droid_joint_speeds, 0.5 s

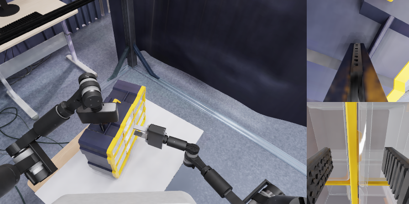R joints -73 83 53 -64 125 41 -24, 552 20 201, 37 93 1, 0 1 -100, 49. L joints -134 -94 144 -99 -40 123 -73, 495 154 324, 1 -1 -100, 2 -100 1, 0. Camera 8 -25 1102, 62 -4 -78, -4 -100 2

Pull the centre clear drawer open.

[0.05, 0.08, 0.00, 0.09, -0.03, -0.01, -0.01, 0.38, 0.00, 0.00, 0.00, 0.00, 0.00, 0.00, 0.00, 1.00]
